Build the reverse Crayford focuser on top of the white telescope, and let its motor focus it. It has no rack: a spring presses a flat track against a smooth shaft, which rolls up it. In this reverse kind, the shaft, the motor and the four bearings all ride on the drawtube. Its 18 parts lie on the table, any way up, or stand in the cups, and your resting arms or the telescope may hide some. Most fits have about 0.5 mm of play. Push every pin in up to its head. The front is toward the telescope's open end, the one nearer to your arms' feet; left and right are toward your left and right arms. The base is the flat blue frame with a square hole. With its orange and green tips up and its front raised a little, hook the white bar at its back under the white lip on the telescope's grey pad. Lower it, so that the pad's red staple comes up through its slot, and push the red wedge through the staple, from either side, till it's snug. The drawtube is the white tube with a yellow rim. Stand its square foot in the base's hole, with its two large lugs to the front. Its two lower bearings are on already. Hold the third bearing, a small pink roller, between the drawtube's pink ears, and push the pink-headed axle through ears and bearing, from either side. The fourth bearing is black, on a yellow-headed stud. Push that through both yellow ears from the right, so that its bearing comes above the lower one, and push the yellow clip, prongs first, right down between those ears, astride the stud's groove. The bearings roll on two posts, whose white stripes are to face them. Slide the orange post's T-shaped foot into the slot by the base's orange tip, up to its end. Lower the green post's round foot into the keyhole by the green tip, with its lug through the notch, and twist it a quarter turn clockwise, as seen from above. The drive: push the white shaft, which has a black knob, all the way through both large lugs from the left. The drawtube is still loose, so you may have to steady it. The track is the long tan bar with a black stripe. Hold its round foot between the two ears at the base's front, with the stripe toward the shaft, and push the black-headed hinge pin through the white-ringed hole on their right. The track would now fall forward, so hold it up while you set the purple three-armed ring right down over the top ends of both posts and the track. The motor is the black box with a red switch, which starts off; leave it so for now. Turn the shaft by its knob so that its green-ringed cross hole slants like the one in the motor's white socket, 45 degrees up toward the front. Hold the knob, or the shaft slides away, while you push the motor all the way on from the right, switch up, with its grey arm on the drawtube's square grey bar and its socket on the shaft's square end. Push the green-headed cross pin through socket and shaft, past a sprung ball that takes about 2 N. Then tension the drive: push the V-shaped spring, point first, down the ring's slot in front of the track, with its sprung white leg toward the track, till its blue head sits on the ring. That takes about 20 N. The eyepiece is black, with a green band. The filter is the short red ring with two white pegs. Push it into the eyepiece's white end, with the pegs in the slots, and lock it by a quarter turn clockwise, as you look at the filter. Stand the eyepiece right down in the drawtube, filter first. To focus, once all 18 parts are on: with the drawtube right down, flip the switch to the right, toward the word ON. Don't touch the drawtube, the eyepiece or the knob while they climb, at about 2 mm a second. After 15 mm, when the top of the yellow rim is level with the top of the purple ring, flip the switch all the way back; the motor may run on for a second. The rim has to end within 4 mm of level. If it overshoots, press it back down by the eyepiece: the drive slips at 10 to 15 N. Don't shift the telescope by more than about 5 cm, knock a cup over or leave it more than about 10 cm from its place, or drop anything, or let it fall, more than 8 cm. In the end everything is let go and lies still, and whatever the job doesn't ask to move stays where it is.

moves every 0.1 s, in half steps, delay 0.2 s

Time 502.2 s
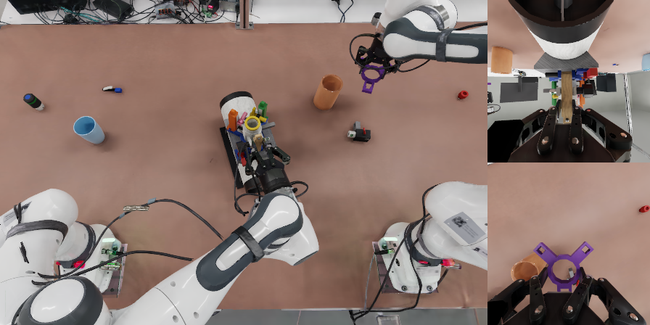C569 R610712414510599495593488465069e654602318 L510698345472524593404500471024e431637230

R471460459501492493490
R469462460501492493490e436468444
R460460460501490493490e431470444
R449454455502490492490
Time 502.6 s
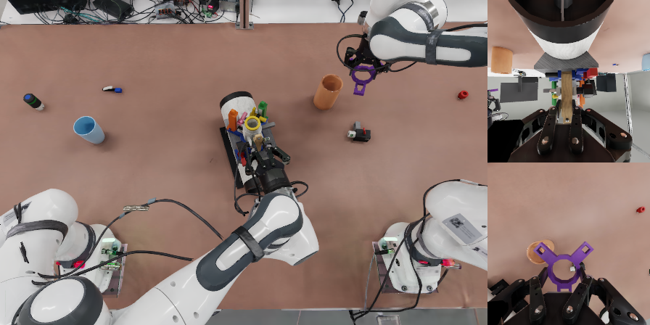C569 R598704407513599495595486471069e646597311 L510698345472524593404500471024e431637230

R458460464504492491490
R454460461504490491490
R450460458504490491490
R442458456504490491490
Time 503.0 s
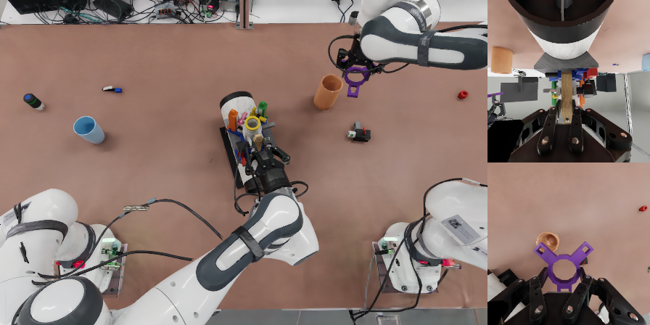C569 R590700402513599495596486474069e641595307 L510698345472524593404500471024e431637230

R460464467504492491490
R458464468504492491490
R453462468505492493490
R440458464503490494490
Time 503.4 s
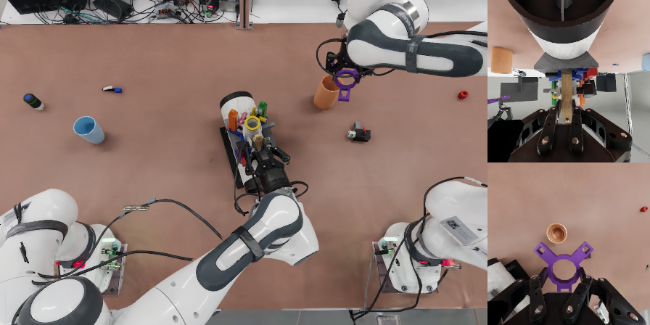C569 R580695395515599496597484479069e634593302 L510698345472524593404500471024e431637230

R455460474503492494490
R451460472503492494490e440492452
R441460470504492495490e444494455
R429456465505490497490
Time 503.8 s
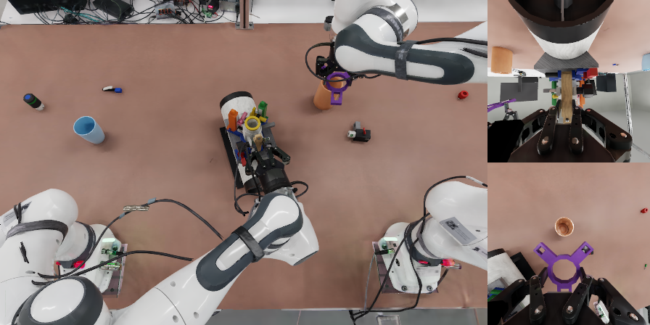C569 R571691390516599497597484484069e630592299 L510698345472524593404500471024e431637230

R445456473507492496490
R444452471507492496490
R443454469507494496490
R431456464506494499490e500502504
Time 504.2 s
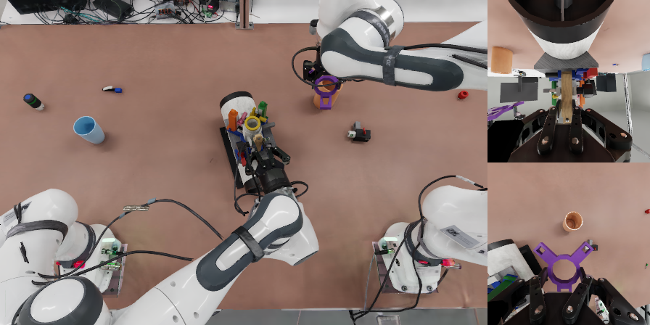C569 R561688385516599498598483489069e626592298 L510698345472524593404500471024e431637230

R442464472504496500490e504502507
R437466472504494500490
R434470474504492503490
R422470469502492504490
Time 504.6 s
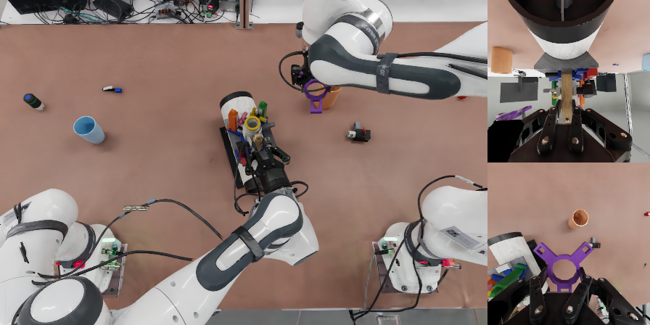C569 R552684379518598500598483493069e625592297 L510698345472524593404500471024e431637230

R435478476500494504490
R431480473500492504490
R427482473498490505490
R418480469500490504490
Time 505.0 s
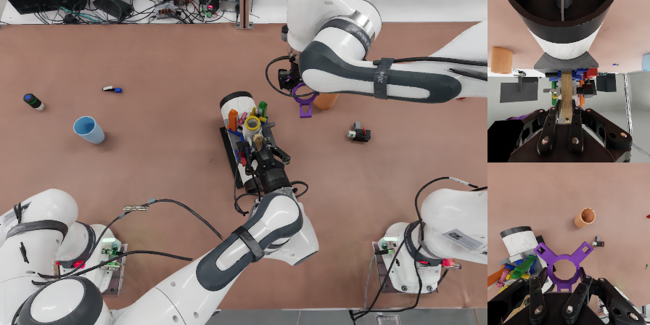C569 R543681374517599502599483497069e625593299 L510698345472524593404500471024e431637230

R432482475500492504490
R429486473498492505490
R426488472499490507490
R415488468499488507490
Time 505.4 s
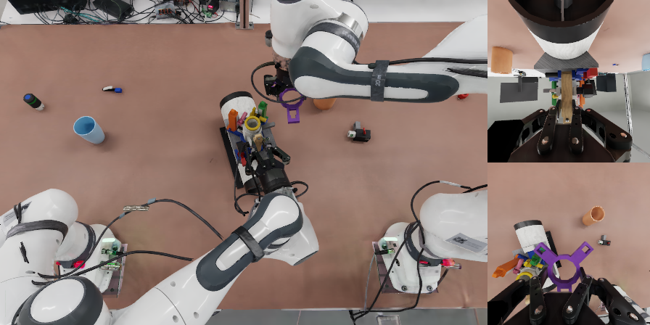C569 R533679368514599502599486502069e625594305 L510698345472524593404500471024e431637230

R430490476500490504490
R427498473499488507490
R429502474499486507490
R429506477498484510490
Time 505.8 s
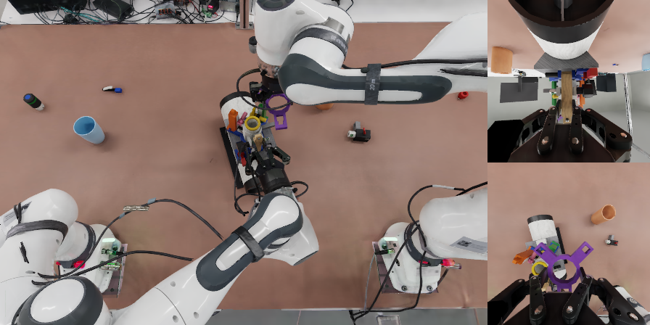C569 R523678363511599503599489509069e623597309 L510698345472524593404500471024e431637230

R432506480500486509490
R443504487500490509490e480514518
R453510493500490509490
R461512498500488509490
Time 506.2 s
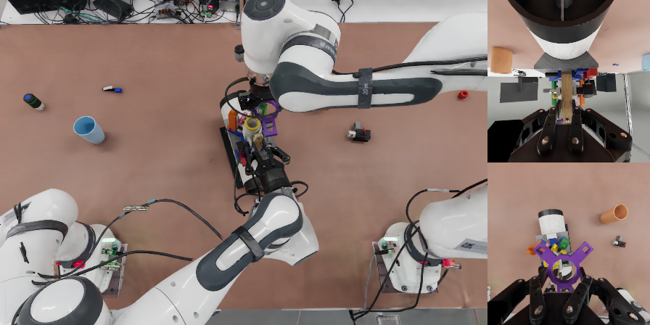C569 R515680358508600502598492516069e621599313 L510698345472524593404500471024e431637230

R468514499500486509490
R470514500500486509490
R475516500500488509490
R476518497502488508490
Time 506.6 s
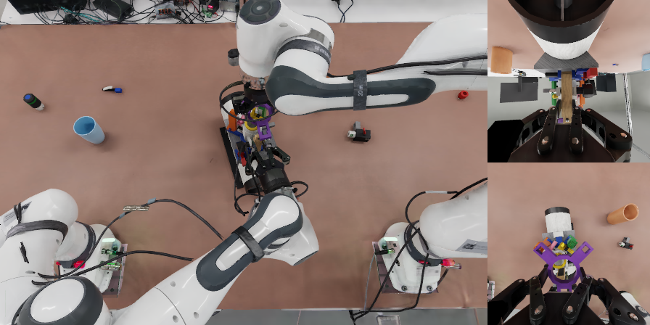C569 R511682357504600500598496521069e619600315 L510698345472524593404500471024e431637230

R478518496501488506490
R479516495501488506490
R481512499503490505490
R484508500503492505490
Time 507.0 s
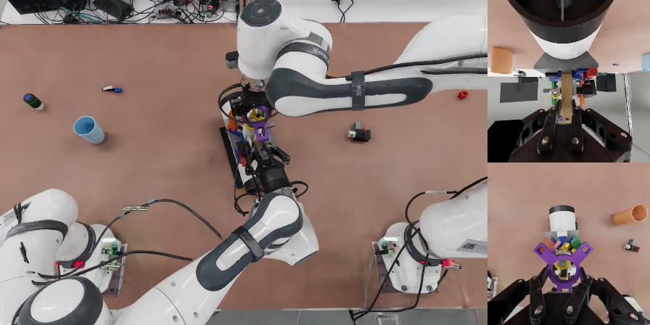C569 R509684356502600499597498524069e620601316 L510698345472524593404500471024e431637230

R487504500504494503490
R487502500504494503490
R488502502504494503490
R488500502504494503490
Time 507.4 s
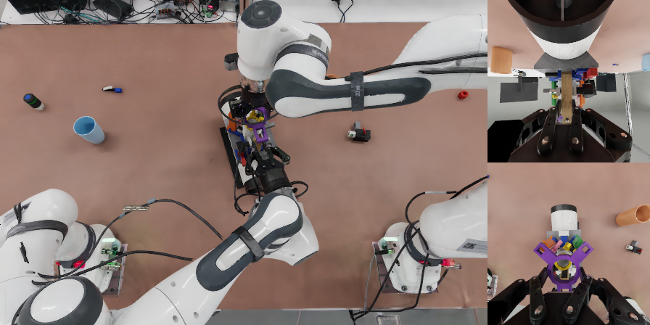C569 R508685356501600499597499526069e620601317 L510698345472524593404500471024e431637230

R489500501
R493502499
hold
hold
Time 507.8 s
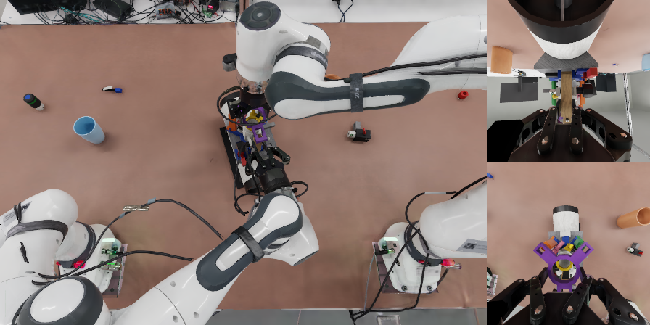C569 R507685356500600500596500528069e619601317 L510698345472524593404500471024e431637230

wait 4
R501502502
R501504502
R501506502
R501506502501500502490
R499506503
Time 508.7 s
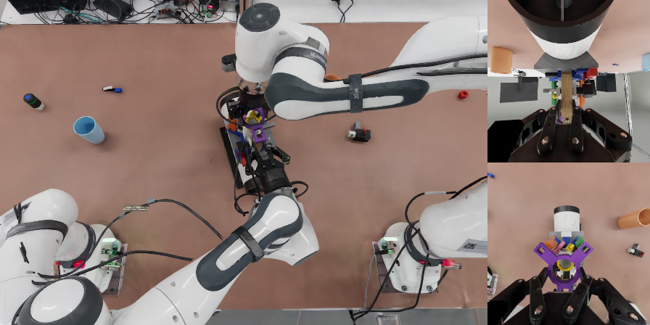C569 R506685356500600500596500529069e619601317 L510698345472524593404500471024e431637230

R501506502
R502506504501500502490
R504506503
R505504504
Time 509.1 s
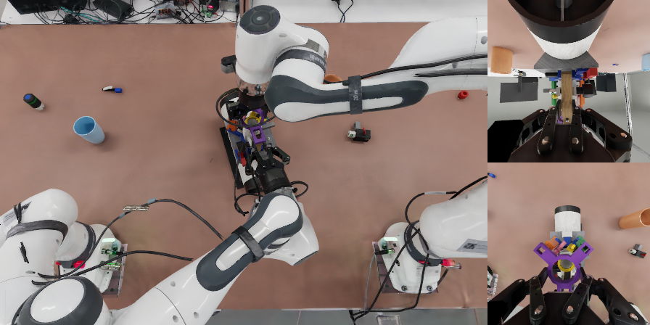C569 R506686356499600500596501529069e619601317 L510698345472524593404500471024e431637230

R507504505
R506504506
R506504506
R506506506
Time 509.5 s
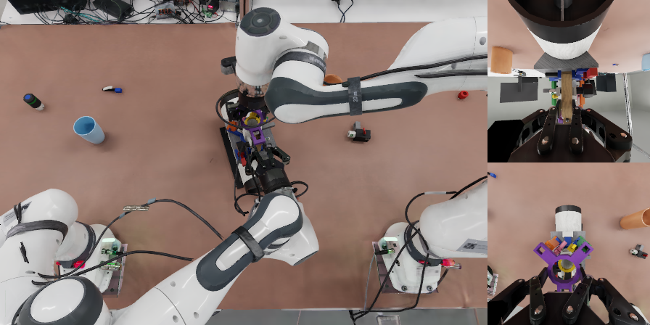C569 R506687356499600501596501529069e619601317 L510698345472524593404500471024e431637230

R506506503
R506506503
R506508503
R506510503
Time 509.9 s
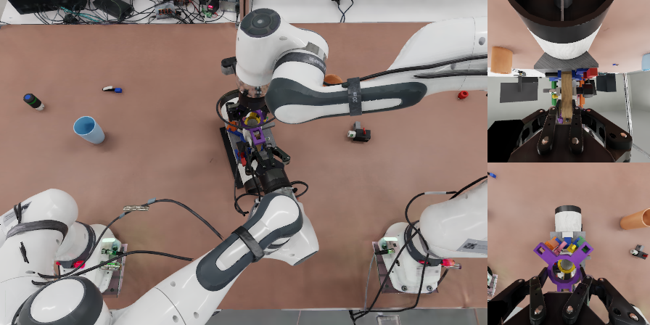C569 R505687356498600501596501529069e619601317 L510698345472524593404500471024e431637230

R506512503
R506514503
R506514503
R506514503
R507514501
R507514501
R507514501
R507512501
R507512501
R507512501
R507512501
R507512501
R507512501
R507512501
R507512501
R507512501
R507512501
R504508500
R503504501
R502500499
R500496500500500500490
R500496500
R503496501
R503496501
R503494501
R505494502497500499490
R506494503
R506494503
R508494502
R508494502
R508494502
R507494501
R504494498
R503494496
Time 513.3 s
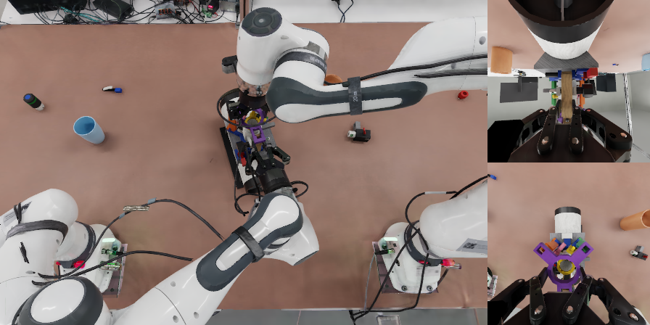C569 R506687357498600501596501529069e620601317 L510698345472524593404500471024e431637230

R503494496
R500492496
R498490496
R497492495
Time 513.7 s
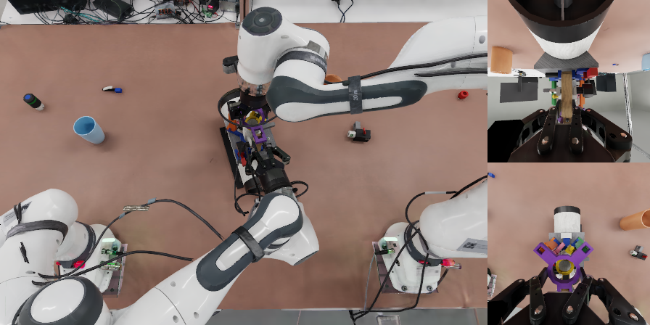C569 R507688357499600500596501530069e620602318 L510698345472524593404500471024e431637230

R497492495
R498492496
R499494498
R498494501
